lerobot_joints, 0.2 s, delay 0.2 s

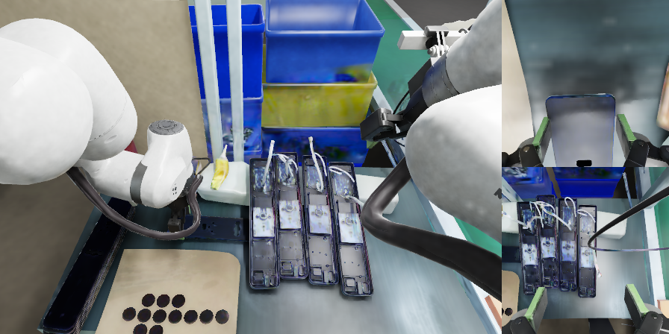R joints 5 -63 8 -159 2 126 12, 351 -239 413, 50 -1 -86, 0 -100 1, 86. L joints -28 18 12 -141 -1 158 -100, 458 194 22, -1 6 -100, 100 -5 -1, 72. Camera -51 4 757, 71 0 -71, 0 -100 0
{"right_j1.pos": 5.4, "right_j2.pos": -62.8, "right_j3.pos": 8.4, "right_j4.pos": -158.9, "right_j5.pos": 1.7, "right_j6.pos": 126.3, "right_j7.pos": 12.1, "right_grip.pos": 100, "left_j1.pos": -27.7, "left_j2.pos": 18.2, "left_j3.pos": 12.0, "left_j4.pos": -141.4, "left_j5.pos": -1.1, "left_j6.pos": 157.9, "left_j7.pos": -100.3, "left_grip.pos": 84}

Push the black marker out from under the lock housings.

{"right_j1.pos": 5.4, "right_j2.pos": -62.8, "right_j3.pos": 8.4, "right_j4.pos": -158.9, "right_j5.pos": 1.7, "right_j6.pos": 126.3, "right_j7.pos": 12.1, "right_grip.pos": 100, "left_j1.pos": -29.5, "left_j2.pos": 18.1, "left_j3.pos": 11.5, "left_j4.pos": -140.1, "left_j5.pos": -1.2, "left_j6.pos": 156.6, "left_j7.pos": -102.8, "left_grip.pos": 65}
